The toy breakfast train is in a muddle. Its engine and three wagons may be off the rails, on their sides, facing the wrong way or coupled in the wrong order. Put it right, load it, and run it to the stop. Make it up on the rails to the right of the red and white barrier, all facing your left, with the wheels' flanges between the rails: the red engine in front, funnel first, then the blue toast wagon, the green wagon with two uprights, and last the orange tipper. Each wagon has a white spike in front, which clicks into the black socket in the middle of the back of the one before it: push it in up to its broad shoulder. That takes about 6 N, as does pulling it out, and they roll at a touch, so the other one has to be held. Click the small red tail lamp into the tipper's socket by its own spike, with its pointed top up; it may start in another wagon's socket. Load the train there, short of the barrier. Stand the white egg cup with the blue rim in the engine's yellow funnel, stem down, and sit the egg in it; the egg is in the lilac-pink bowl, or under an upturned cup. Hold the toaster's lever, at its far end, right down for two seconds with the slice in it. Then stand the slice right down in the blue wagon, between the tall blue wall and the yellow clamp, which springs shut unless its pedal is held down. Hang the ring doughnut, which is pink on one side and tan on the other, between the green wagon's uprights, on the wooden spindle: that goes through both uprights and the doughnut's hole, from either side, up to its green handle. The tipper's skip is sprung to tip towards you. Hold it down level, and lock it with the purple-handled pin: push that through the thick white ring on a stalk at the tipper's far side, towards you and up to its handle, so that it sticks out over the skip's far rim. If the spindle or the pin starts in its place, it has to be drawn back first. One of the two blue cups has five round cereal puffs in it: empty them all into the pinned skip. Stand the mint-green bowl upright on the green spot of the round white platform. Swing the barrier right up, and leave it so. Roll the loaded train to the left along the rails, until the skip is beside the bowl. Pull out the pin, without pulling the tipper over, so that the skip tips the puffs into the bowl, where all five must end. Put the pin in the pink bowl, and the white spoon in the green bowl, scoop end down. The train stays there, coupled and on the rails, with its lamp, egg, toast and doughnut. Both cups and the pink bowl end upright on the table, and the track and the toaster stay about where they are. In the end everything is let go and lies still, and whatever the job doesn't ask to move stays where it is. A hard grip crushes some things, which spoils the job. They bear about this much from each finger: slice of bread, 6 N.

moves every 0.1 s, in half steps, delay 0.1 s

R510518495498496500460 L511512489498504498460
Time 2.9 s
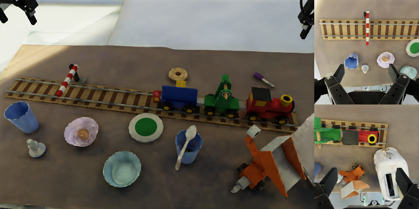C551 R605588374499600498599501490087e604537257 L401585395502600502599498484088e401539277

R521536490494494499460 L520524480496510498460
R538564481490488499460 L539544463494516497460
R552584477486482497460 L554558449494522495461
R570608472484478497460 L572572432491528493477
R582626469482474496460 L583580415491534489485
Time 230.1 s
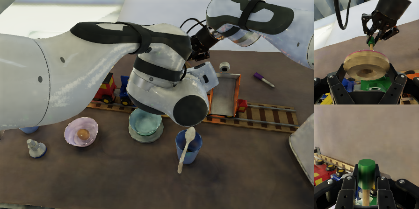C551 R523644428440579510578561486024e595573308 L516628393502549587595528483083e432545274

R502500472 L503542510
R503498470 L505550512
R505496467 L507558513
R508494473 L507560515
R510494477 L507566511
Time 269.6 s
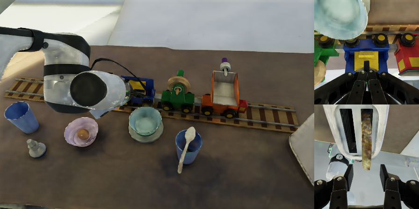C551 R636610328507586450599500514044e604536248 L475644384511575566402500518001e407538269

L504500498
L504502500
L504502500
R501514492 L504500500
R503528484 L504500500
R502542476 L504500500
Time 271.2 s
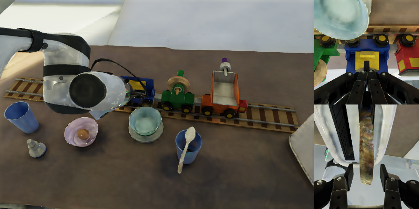C551 R637621322507586450599500514044e602535243 L475644383512574566402500517001e407538269

R501508492
R502502496
hold
hold
hold
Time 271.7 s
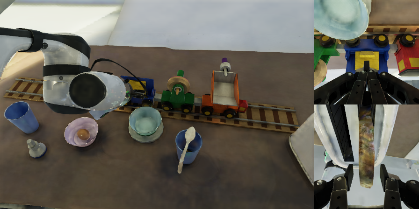C551 R637623321507586450599500514044e602535242 L475644383512574566402500517001e407538269

R502498500500500500468
R502498500500500500468
R500498500500500500470
R500498500500500500486
hold
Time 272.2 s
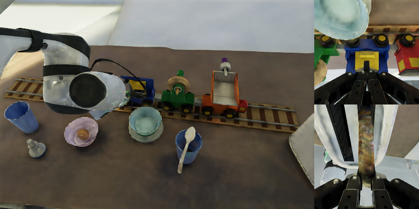C551 R637623321507586450599500514013e602535242 L475644383512574566402500517001e407538269

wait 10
R500480500
R500458500
R500434500
R500416500
R494404503500502500500
R490400505500504500500
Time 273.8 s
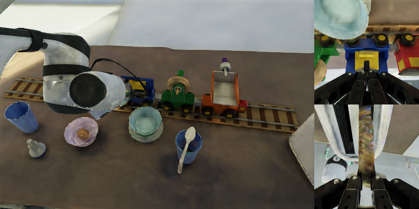C551 R637615320508587451599499514013e601535240 L475644384512574566401500517001e407538269

R489414507
R462442521500512500500
R435470534502520500500
R409488542504528500500
R417498537502524504500
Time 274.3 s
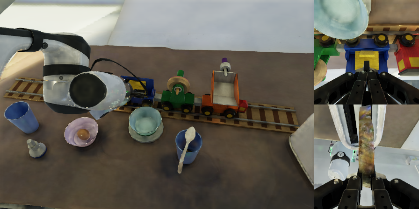C551 R633602322508588454599496509013e600535239 L475644383512574566401500517001e407538269

R415500539502526504500
R411502544505530506500
R402502553505534506500
R418502547505528506500
R416504553504528504500
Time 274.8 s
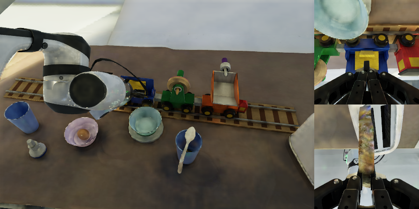C551 R619602327503590458600494494013e599535239 L475644383512574566401500517001e407538269

R413506558505530506500
R401508563505534506500
R418506555503528506500
R415506558503528506500
R409506560503530508500
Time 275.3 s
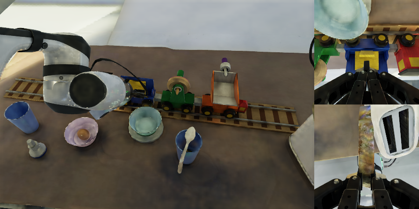C551 R606602333499592462597492479013e599536241 L475644383512574566401500517001e407538269

R399506563505534508500
R416504553503528508500
R414504554501528508500
R408504556501530508500
R397504561503534510500
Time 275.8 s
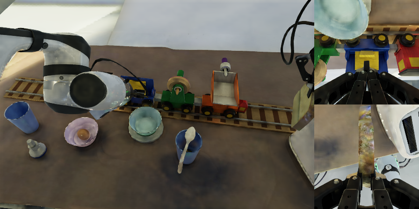C551 R593602340494594467593493464013e599536244 L475644384512574566401500517001e407538269

R412504554501528510500
R410504552499528510500
R406502554499532510500
R397502559499534510500
R410502552499528510500
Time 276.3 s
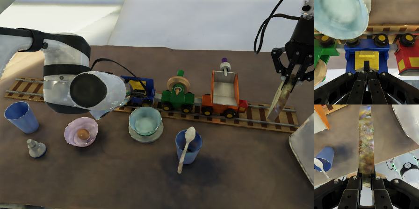C551 R579603347489595472586495449013e598536247 L475644384512574566401500517001e407538269

R408502552499528510500
R404502554499532510500
R395502557497534512500
R410502550497528512500
R408502550495528512500
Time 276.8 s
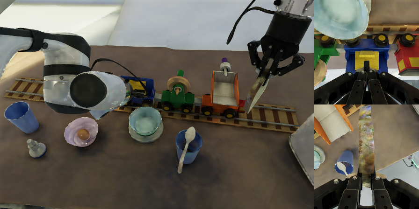C551 R566603353484596477576498435013e598536251 L475644384512574566401500517001e407538269

R402502555495530512500
R393502557495534514500
R408502548495528512500
R406502548495528512500 L501494510
R402502551495532514500 L502488520
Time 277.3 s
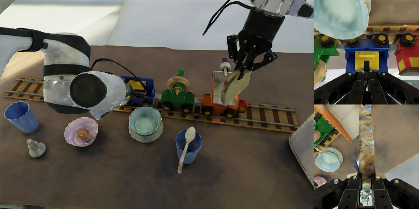C551 R552604360479596482565500424013e598537257 L475644384512574566401500517001e407538269

R390502556495534514500 L503484530
R408502546493528515500 L502488526
R406502546491528515500 L498500524
R402502551491530517500 L496510520
R392502555491534517500 L496514518
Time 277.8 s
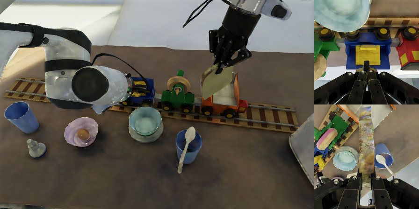C551 R539604367475596488552503415013e597539262 L477641387512573567402500518001e408538270

R406504546491528515500 L495512514
R404504546491528515500 L495514512
R402504551491530515500 L495516508
R394504555491534515500 L495518506
R412506548491526515500 L495516506
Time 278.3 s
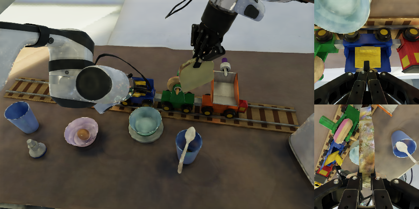C551 R525604373468595493537506407013e595541268 L477644389511574566402499517001e409538272

R410510550491526513500 L495516506
R408510552491530513500 L495516506
R399510557491534513500 L495516506
R416512549491526511500 L495514506
R414514552491526509500 L495512506
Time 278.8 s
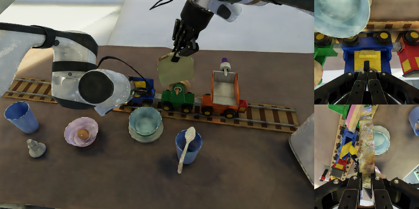C551 R510603379462592498521507403013e593545275 L477647389510574566401498517001e410539274

R412514556491528511500 L495512506
R403514563491532511500 L494514505
R418516553493526509500 L496512504
R416518553491528509500 L496514504
R413518558491530511500 L496514502
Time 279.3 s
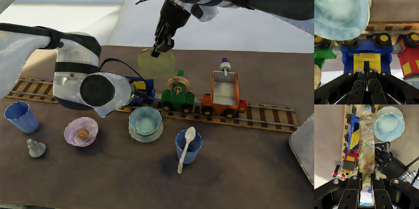C551 R496603385457590502507506400013e588550283 L476649389510574566401498517001e411539275

R407518560491532511500 L496518500
R420520553491526509500 L496518500
R426530549491524509500 L496520498
R436536546491522509500 L496520496
R441540543493520509500 L495520494
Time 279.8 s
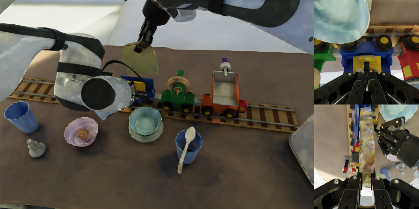C551 R483603391453588507492503400013e583556289 L476651389510574567401498517001e412539276

R447540539493518507500 L495520494
R459534532494516505500 L496516496
R468536527494512503500 L496516496
R478538522494510503500 L496516496
R483540517494508501500 L496518496
